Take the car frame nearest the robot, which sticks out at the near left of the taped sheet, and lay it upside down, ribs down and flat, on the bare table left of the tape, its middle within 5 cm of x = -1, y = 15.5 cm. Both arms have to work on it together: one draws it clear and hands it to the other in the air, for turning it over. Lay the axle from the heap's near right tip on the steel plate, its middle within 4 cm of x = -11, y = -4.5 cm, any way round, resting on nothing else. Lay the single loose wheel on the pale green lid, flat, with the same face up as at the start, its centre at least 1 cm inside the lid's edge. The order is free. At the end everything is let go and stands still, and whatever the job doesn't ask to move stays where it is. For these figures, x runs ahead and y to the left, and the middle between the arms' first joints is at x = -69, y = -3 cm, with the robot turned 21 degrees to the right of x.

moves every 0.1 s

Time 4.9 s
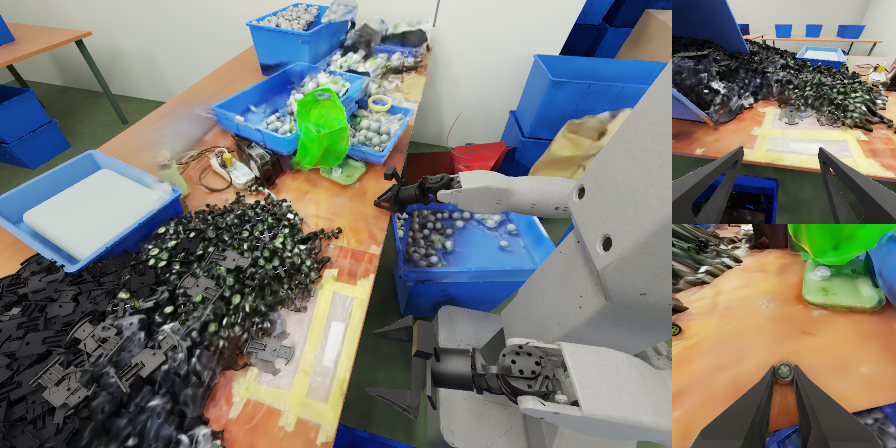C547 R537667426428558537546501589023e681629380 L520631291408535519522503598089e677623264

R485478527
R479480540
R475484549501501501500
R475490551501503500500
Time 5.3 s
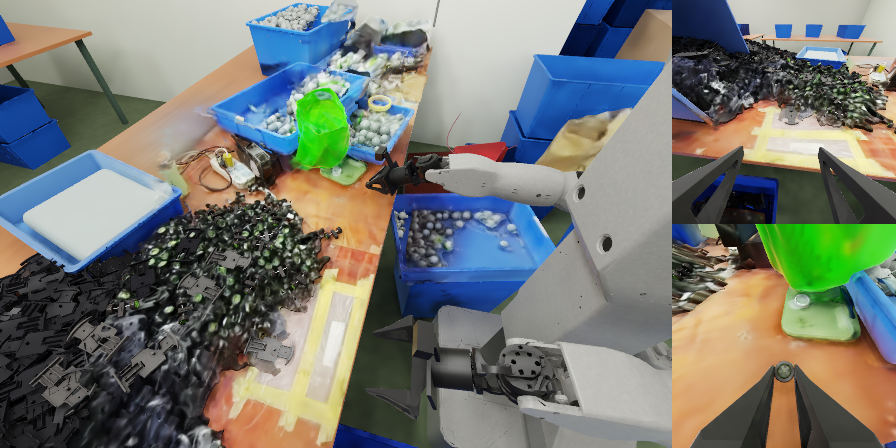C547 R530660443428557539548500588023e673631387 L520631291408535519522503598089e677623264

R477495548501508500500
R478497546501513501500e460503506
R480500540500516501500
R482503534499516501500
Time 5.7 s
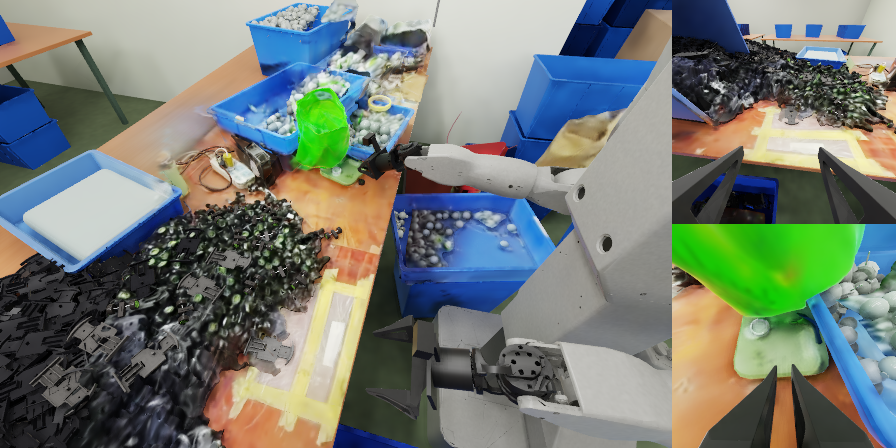C547 R525660463438557553564498577017e659631391 L520631291408535519522503598089e677623264

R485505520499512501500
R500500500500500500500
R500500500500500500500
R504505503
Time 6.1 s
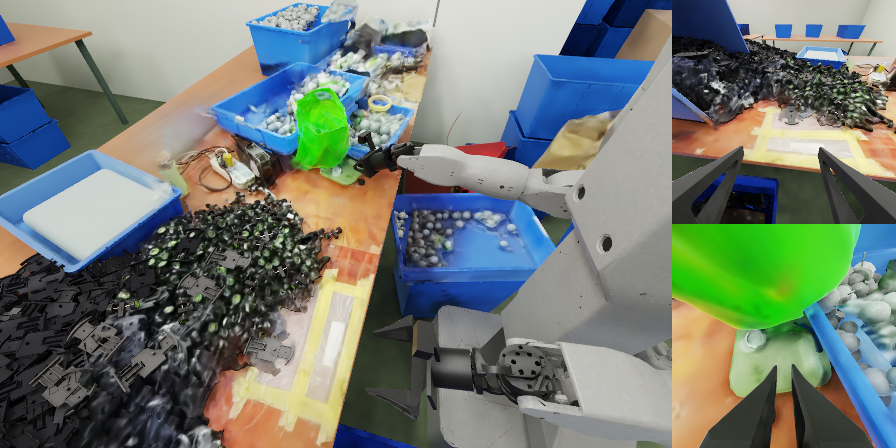C547 R523662465440558556568499574017e654631389 L520631291408535519522503598089e677623264

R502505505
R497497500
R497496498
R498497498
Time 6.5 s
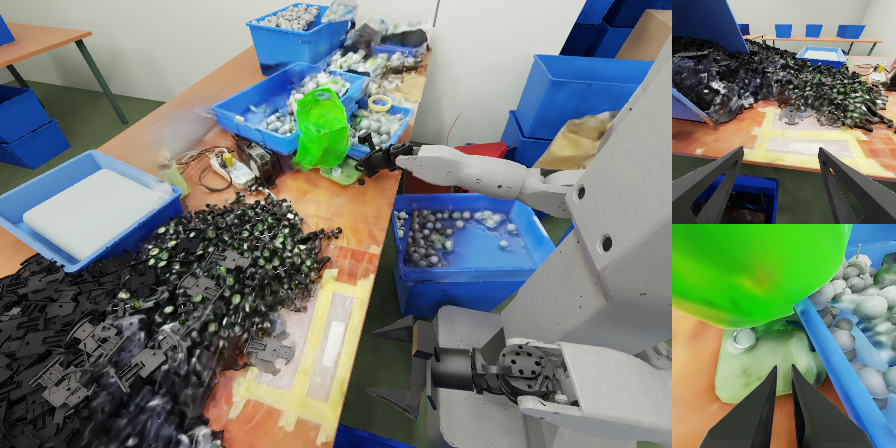C547 R523662467441558556569499573017e653631389 L520631291408535519522503598089e677623264

hold
hold
hold
hold
R502500496500500500529
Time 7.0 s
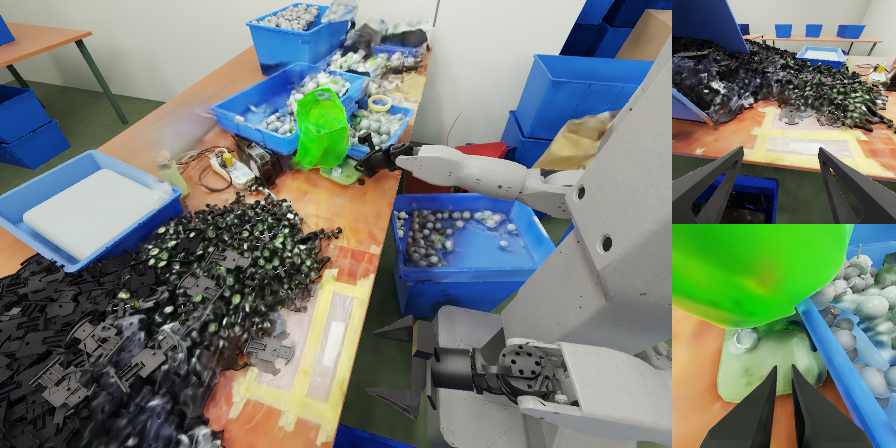C547 R523662467441558556569499573023e653631389 L520631291408535519522503598089e677623264

R504500492500499500529
R509500481500497500516
R514502474500497500500
R518505470500497500500
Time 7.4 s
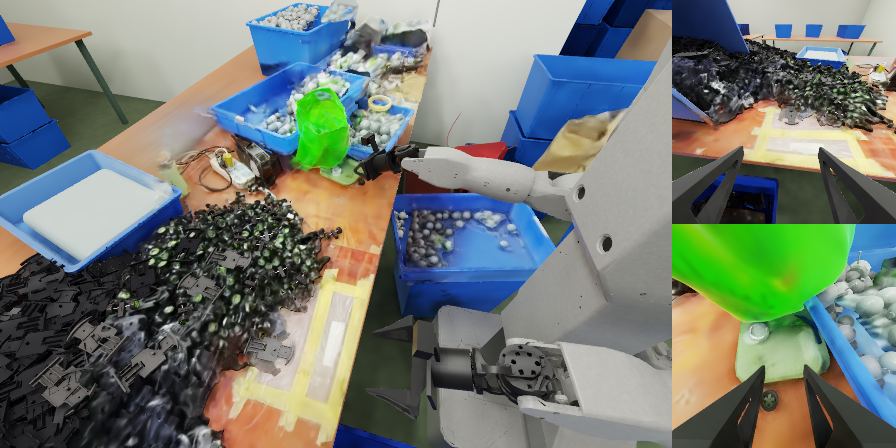C547 R525660459439557555567500575045e658632386 L520631291408535519522503598089e677623264

R517505469499496500500
R513503477500497500500e522499497
R509501487e516499502
R505501495
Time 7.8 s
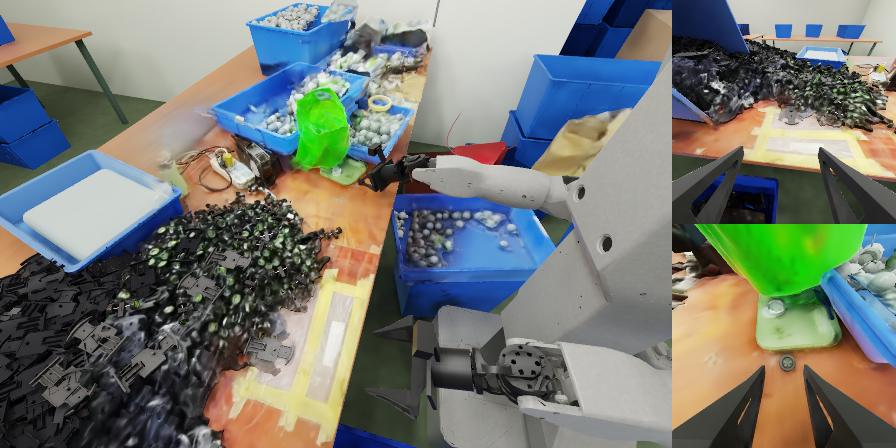C547 R529662449437558552564500577045e665632383 L520631291408535519522503598089e677623264

R502499502
R502500504
R501499503
R501500503
R501499503
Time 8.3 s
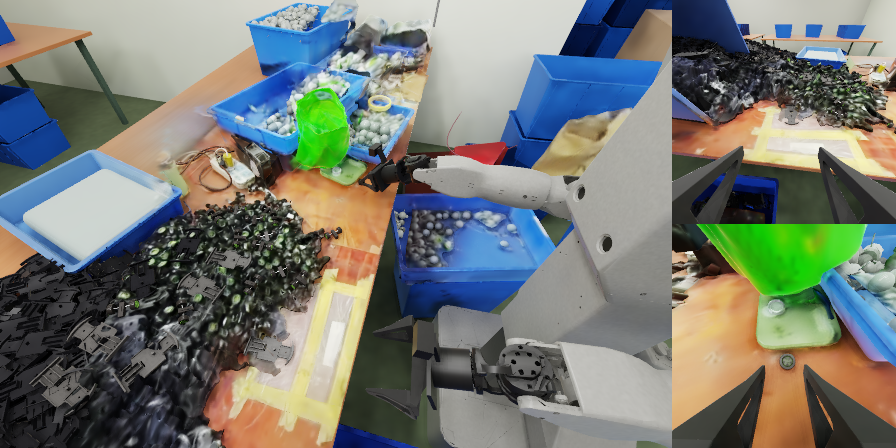C547 R529662449437557552564500577045e665632383 L520631291408535519522503598089e677623264

R501500502
hold
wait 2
R498502502
R497504503
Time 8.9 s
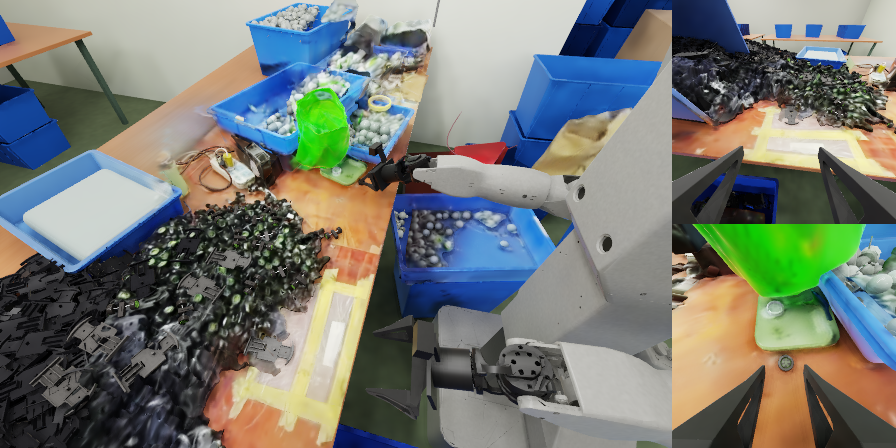C547 R529662450437557553564500577045e665632384 L520631291408535519522503598089e677623264

R497504503
R497506504499499500500
R496506504
R496504504
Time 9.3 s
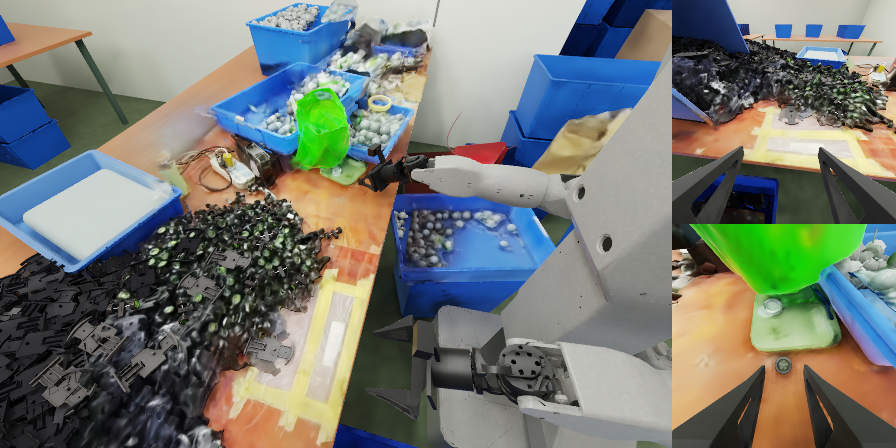C547 R529664452437557552564500577045e665632385 L520631291408535519522503598089e677623264

R495504503
R495505503
R495505503
R496505503
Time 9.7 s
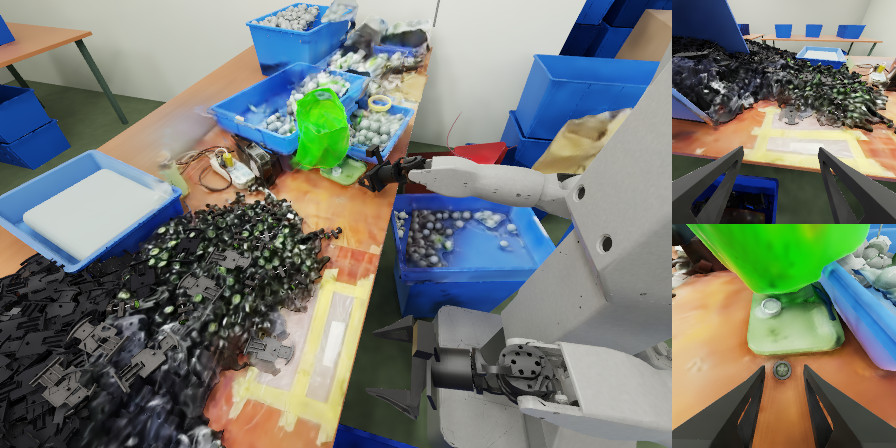C547 R527666453437557552564500577045e663632386 L520631291408535519522503598089e677623264

R496506503
R496504502
R497504501
R498504500
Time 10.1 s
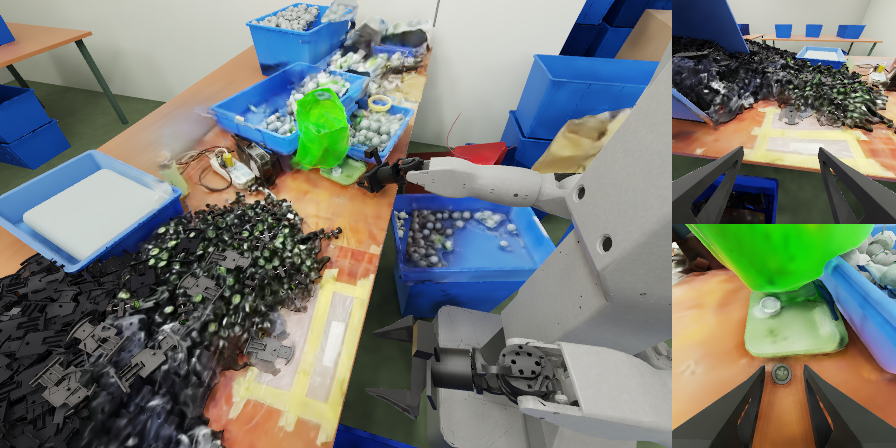C547 R526667454437557552564500577045e662632387 L520631291408535519522503598089e677623264

R499506500
R499507499
R499507499
R500508499
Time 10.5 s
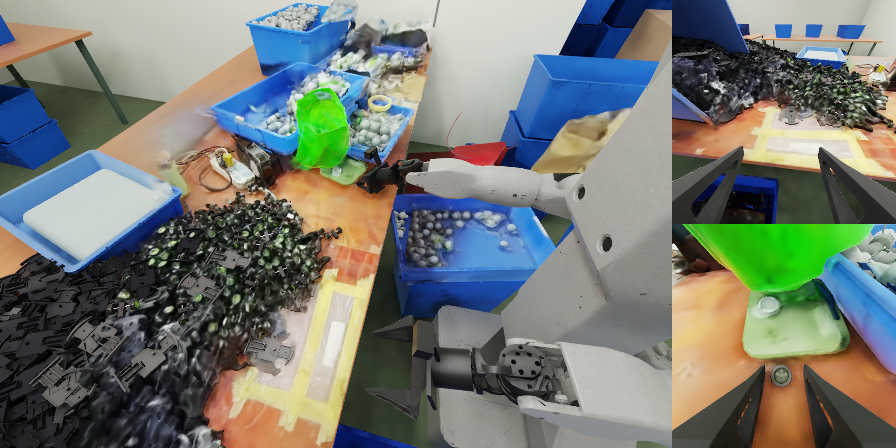C547 R526668454436556553564501577045e662632387 L520631291408535519522503598089e677623264

R500500500500500500500
R500500500
hold
R500502498
R500501499500500500472
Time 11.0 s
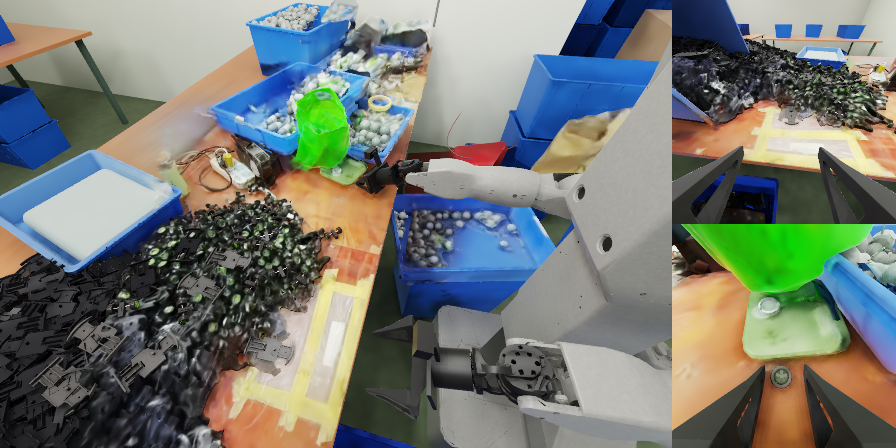C547 R526668454436556553564501577039e662632387 L520631291408535519522503598089e677623264

R500501499500500500472
R500501498500500500485
R500501499500500500495
R500501500500500500495
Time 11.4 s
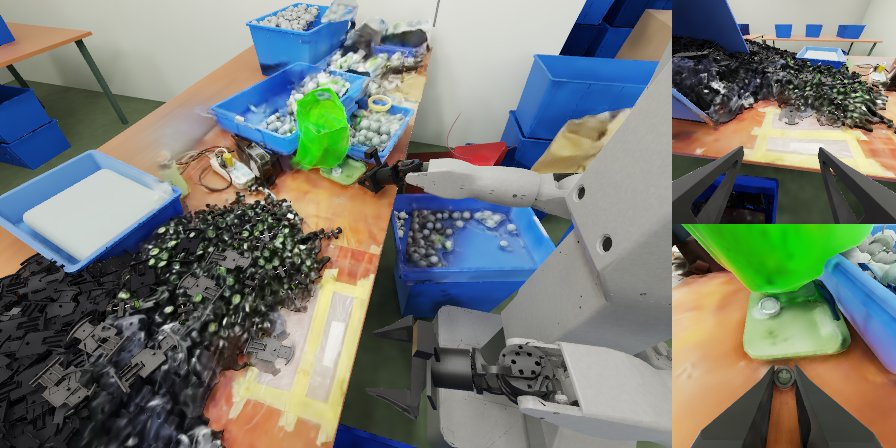C547 R526668454436556553564501577023e662632387 L520631291408535519522503598089e677623264

R500501500500500500495
R500497500500500500505
R501493500
R500486500
R499480502
R495481512500502500500
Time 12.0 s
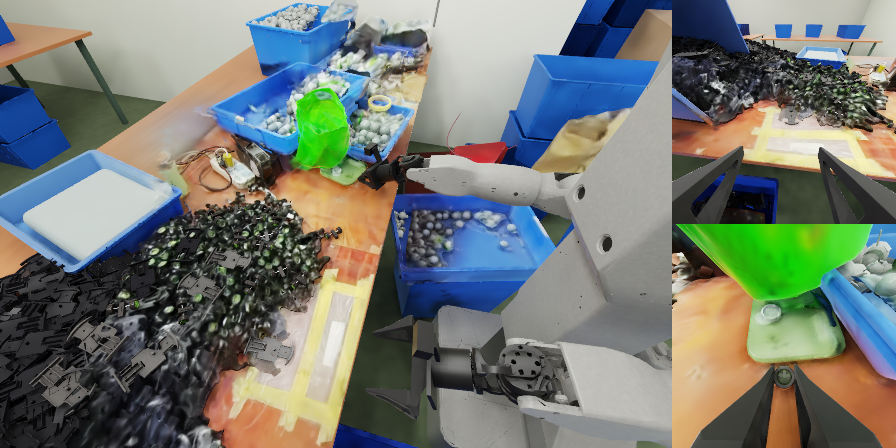C547 R526664455436556553564501577023e661632387 L520631291408535519522503598089e677623264

R491488519500503499500
R486492525500504500500
R484496526500504500500
R489502521500503499500
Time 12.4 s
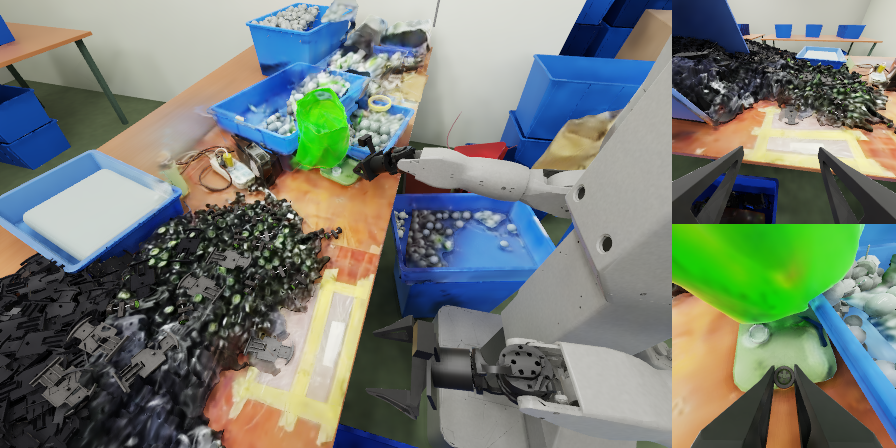C547 R521662463439557556568500574023e654631389 L520631291408535519522503598089e677623264

R492504516
R496505507
R498505503
R500503501
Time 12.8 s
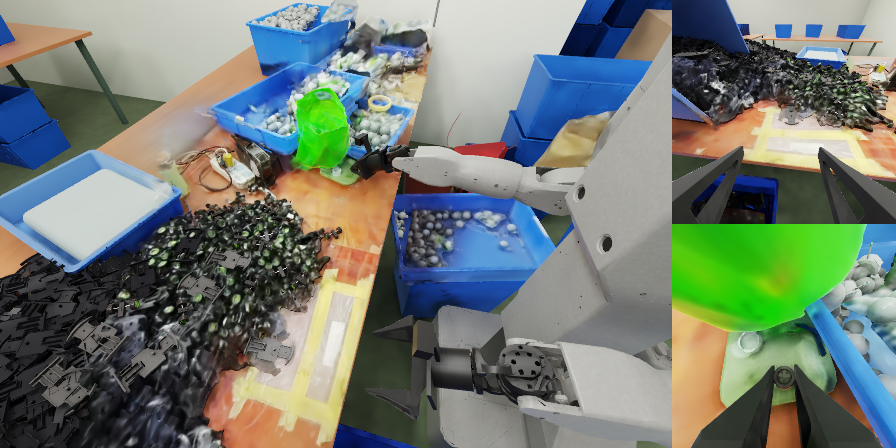C547 R520664466441558556569499573023e651631391 L520631291408535519522503598089e677623264

hold
R500498501500501501516
R499498500500501501516
R499498500500500501510
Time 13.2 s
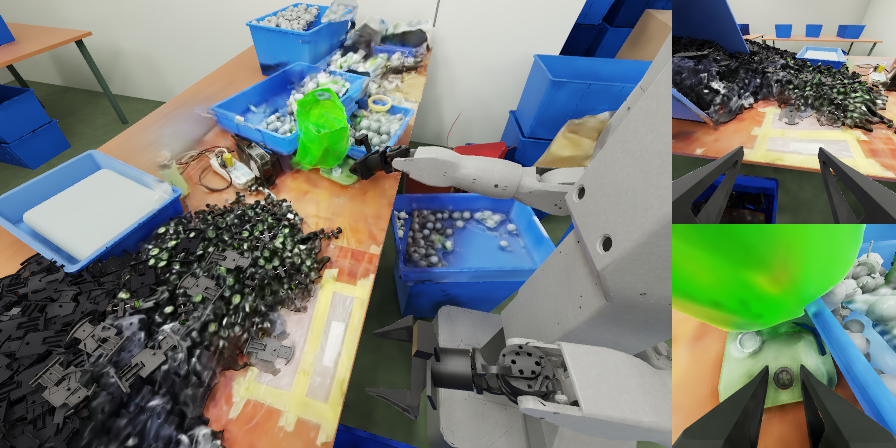C547 R520664466441557556569499573037e651631391 L520631291408535519522503598089e677623264

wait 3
R500497499
R500494498
R500489490
R499484481
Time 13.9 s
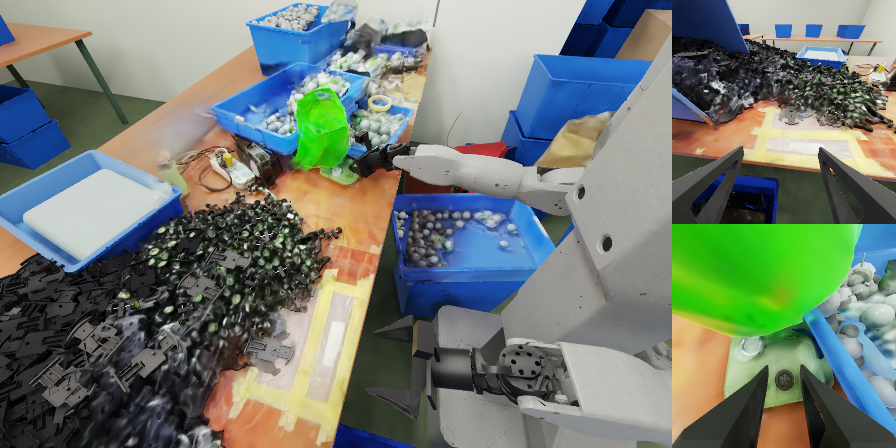C547 R520660466440556557569500572037e652631390 L520631291408535519522503598089e677623264

R500485466
R500489452499497499500
R497494446499491498513
R497498451499487497513
